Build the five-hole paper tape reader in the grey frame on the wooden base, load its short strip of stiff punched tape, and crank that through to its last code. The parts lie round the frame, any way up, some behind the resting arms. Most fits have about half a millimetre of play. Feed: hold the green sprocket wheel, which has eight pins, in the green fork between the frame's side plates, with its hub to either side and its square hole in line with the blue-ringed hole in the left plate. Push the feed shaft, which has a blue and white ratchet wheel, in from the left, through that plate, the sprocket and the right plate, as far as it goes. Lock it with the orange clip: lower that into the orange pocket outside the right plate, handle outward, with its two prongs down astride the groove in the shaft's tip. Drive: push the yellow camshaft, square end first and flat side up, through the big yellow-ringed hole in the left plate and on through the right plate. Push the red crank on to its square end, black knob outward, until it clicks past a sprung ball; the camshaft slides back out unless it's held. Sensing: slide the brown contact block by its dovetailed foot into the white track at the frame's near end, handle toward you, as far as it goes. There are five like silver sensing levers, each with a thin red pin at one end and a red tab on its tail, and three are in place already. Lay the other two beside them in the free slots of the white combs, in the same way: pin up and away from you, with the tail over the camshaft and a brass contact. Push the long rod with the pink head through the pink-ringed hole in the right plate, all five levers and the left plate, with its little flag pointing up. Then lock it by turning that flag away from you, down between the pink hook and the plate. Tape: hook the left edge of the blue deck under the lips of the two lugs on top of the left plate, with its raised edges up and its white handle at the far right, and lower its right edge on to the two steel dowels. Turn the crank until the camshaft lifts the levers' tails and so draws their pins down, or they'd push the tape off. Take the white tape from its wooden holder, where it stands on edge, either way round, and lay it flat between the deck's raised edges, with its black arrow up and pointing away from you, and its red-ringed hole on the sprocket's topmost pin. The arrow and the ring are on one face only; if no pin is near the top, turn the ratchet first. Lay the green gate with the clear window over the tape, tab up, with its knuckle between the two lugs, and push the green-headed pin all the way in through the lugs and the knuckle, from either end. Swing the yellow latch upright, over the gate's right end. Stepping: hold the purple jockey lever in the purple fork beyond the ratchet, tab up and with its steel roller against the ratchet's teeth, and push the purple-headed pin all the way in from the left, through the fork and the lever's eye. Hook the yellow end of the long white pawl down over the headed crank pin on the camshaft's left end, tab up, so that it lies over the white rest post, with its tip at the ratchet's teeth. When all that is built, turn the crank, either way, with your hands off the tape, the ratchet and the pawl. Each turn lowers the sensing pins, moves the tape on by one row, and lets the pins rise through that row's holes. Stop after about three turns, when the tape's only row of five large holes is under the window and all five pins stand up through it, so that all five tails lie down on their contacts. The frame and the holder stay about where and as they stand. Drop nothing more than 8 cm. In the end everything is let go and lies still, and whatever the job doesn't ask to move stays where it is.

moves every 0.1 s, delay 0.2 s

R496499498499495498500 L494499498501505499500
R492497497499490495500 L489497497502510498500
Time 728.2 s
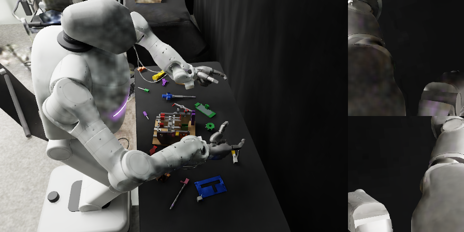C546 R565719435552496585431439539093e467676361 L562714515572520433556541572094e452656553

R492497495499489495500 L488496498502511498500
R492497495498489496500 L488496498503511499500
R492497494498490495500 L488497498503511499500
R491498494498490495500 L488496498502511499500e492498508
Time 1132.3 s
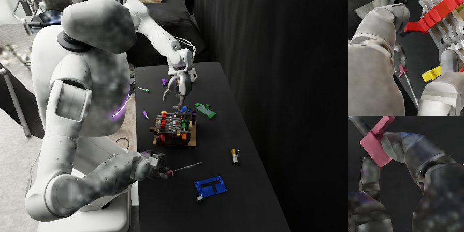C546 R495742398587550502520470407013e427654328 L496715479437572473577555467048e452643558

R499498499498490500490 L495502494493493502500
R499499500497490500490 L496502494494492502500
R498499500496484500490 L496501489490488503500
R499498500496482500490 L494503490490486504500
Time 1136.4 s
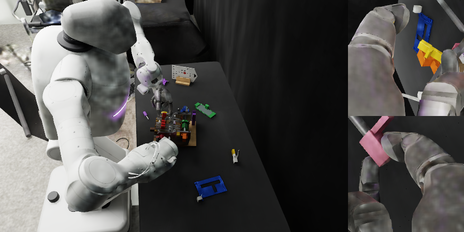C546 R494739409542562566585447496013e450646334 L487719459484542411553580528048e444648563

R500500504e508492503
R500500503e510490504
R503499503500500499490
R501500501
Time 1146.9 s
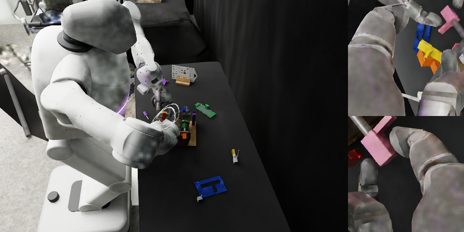C546 R495739435542558570584446494026e477634357 L487719459484542411553580528048e444648563

R499497489500498497500
R498498491500499498500
R499498492500499498500
R500499493500499498500
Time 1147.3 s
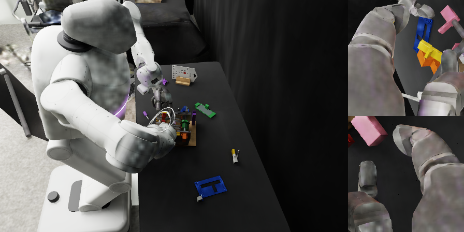C546 R494738430542556571582442497031e474633352 L487719459484542411553580528048e444648563

R499498496500495492500
R499498498501492486500
R499498499501492485500
R499498499500491485500
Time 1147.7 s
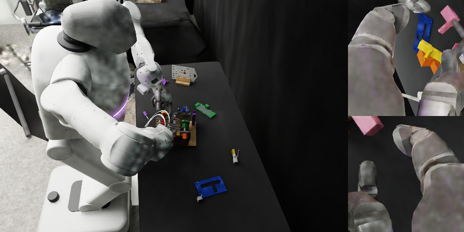C546 R494738428544550575574432502031e472632350 L487719459484542411553580528048e444648563

R500498499500490485500
R499498499501491486500
R499497499501491486500e495504494
R499497500501490485500e495504495
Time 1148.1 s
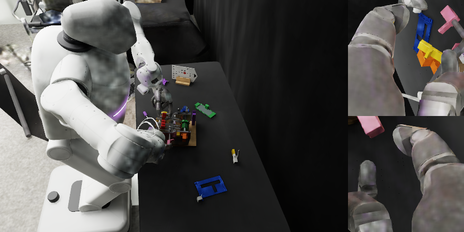C546 R494737427543539581555417511031e471633349 L487719459484542411553580528048e444648563

R499498499501490486500
R499499499500490487500
R499498499500489486500
R499498499501489486500
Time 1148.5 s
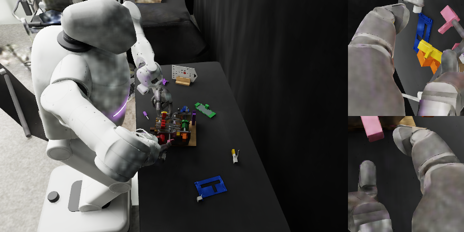C546 R493736427537529588533407517031e470633348 L487719459484542411553580528048e444648563

R500498500501489487500
R499498500500488487500
R499498499500488487500
R499499499501488488500
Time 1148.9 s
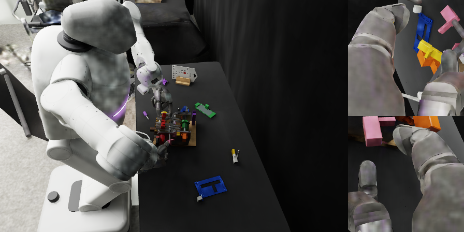C546 R493735427526522594510403520031e471633349 L487719459484542411553580528048e444648563

R499498499500487488500
R499498499500487488500e498502498
R500498500500487488500e496503496
R499499499500487489500
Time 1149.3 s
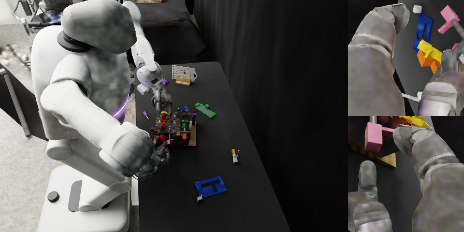C546 R493734427510518598487403519031e472633350 L487719459484542411553580528048e444648563

R499498499499487490500
R499498499499487490500
R499497499499486489500e497501497
R499498500499485490500e496501495
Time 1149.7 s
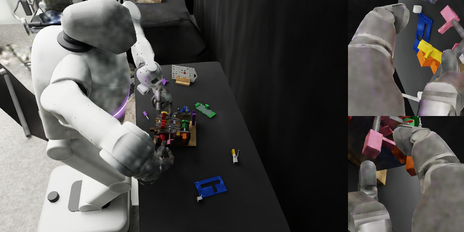C546 R492733427493518598467407515031e473633351 L487719459484542411553580528048e444648563

R501498499498486491500
R499498499498486491500
R499498499498485491500
R499498499497484491500e499498499
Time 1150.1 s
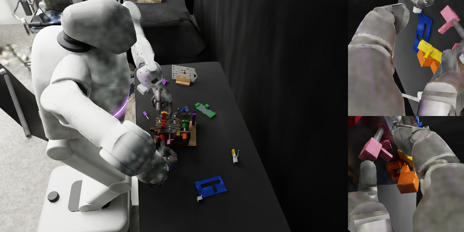C546 R492732426474523594451413508031e473632351 L487719459484542411553580528048e444648563

R500498500498492495500e496501495
hold
hold
hold
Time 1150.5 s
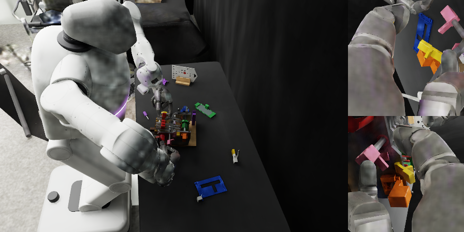C546 R491731426464528589444417503031e473630352 L487719459484542411553580528048e444648563

hold
R508486505501499504500
R515471510501499507500
R512486508500499504500
R506507504500500502500
R503514503500500503500
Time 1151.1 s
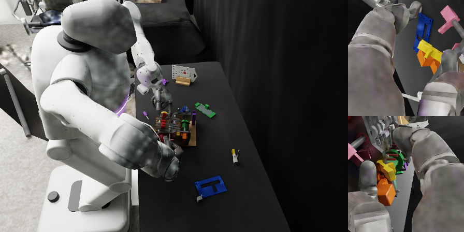C546 R496725429461525589449414502031e474628353 L487719459484542411553580528048e444648563

R503512503
R502511503500500502500
R502510503
R502508502
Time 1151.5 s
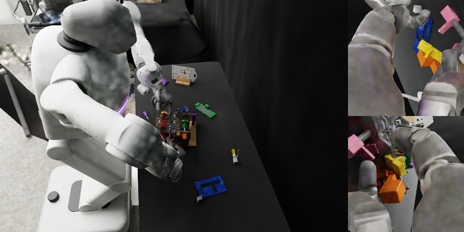C546 R497730430461524589452412503031e476631355 L487719459484542411553580528048e444648563

R501507503
R500507504500500501500
R499507503
R499506503
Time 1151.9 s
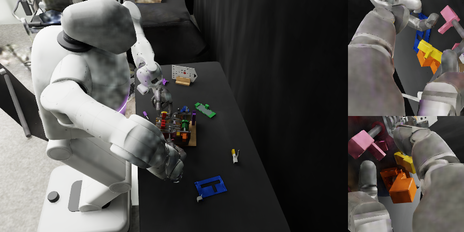C546 R498734431461524589453412503031e478634357 L487719459484542411553580528048e444648563

R500505503
R500505502
R500505502501500501500
R500504502
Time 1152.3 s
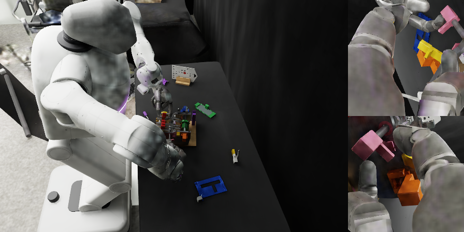C546 R498736432460524589454411503031e479636359 L487719459484542411553580528048e444648563

R499503502
R500503502
R500502501
R500502501e498504497
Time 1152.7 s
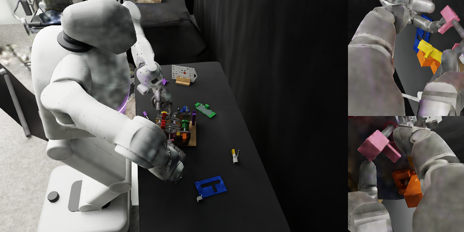C546 R498738433460523589455411502031e479638359 L487719459484542411553580528048e444648563

R499502502e498505497
R499503502
R499503502
R499503502
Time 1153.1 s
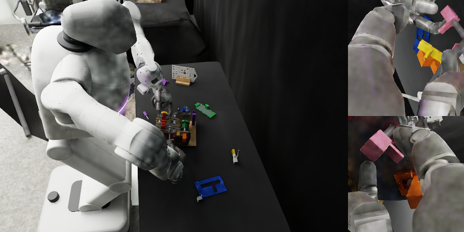C546 R497739434460522589454411502031e479639359 L487719459484542411553580528048e444648563

R499502503
R499502503
R499502502
R500502502
